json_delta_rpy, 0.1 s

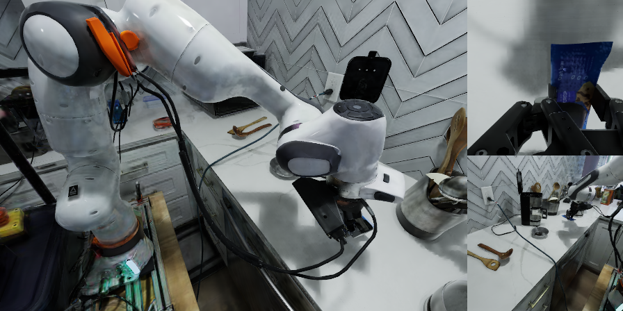R 542 -328 65, 25 -6 -97, 25 97 0, 42. Camera 152 -484 515, 36 73 -57, 89 -45 -2

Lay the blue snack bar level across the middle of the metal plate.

{"arm": {"position": {"x": 0.2, "y": 12.6, "z": 0.9}, "rotation": {"roll": -0.2, "pitch": 0.1, "yaw": -0.4}, "grip": 0.01}}
